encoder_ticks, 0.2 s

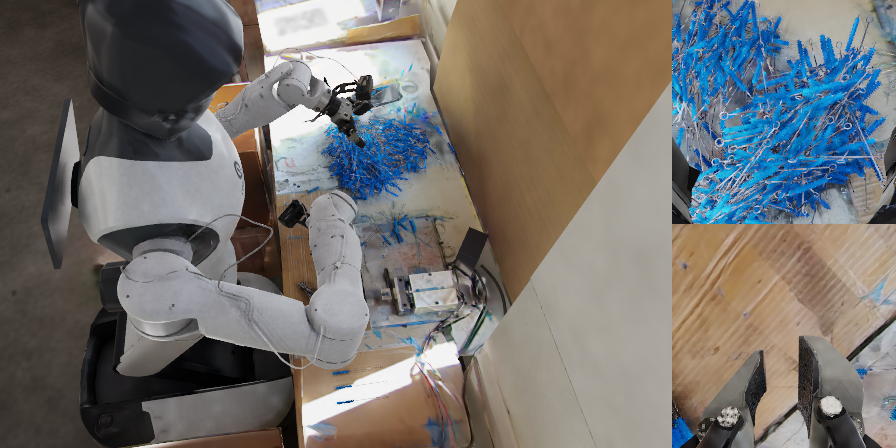R joints 0 -72 -20 -100 -44 -39 41, 297 54 74, -6 31 -95, 70 69 18, 19. L joints 88 -75 -111 -118 58 -24 -65, 455 341 186, 78 -21 -59, -27 -96 -1, 120. Camera 239 -619 1202, 7 54 -84, 99 -13 0
2047,1227,1816,908,1550,1608,2518,19,3053,1194,791,704,2709,1769,1312,120

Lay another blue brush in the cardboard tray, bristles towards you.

2024,1118,1827,1005,1304,1513,2316,20,3053,1194,791,704,2709,1769,1312,120
